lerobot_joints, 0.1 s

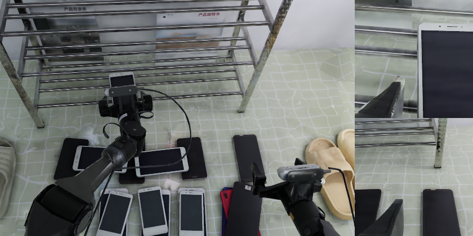R joints -10 50 -20 -62 -13 58, 292 -306 193, 92 2 -38, 2 -100 0, 100. L joints -33 140 -110 -93 -36 74, 599 53 83, 91 10 -41, 10 -99 -2, 100. Camera -2 5 903, 53 -11 -84, -10 -99 6
{"right_j1.pos": -9.6, "right_j2.pos": 50.5, "right_j3.pos": -19.6, "right_j4.pos": -61.6, "right_j5.pos": -12.6, "right_j6.pos": 58.4, "right_grip.pos": 99, "left_j1.pos": -33.2, "left_j2.pos": 140.0, "left_j3.pos": -110.0, "left_j4.pos": -92.8, "left_j5.pos": -36.1, "left_j6.pos": 73.8, "left_grip.pos": 100}

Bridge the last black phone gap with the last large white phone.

{"right_j1.pos": -9.6, "right_j2.pos": 50.5, "right_j3.pos": -19.6, "right_j4.pos": -61.6, "right_j5.pos": -12.6, "right_j6.pos": 58.4, "right_grip.pos": 100, "left_j1.pos": -33.2, "left_j2.pos": 140.0, "left_j3.pos": -110.1, "left_j4.pos": -92.9, "left_j5.pos": -36.1, "left_j6.pos": 73.9, "left_grip.pos": 100}
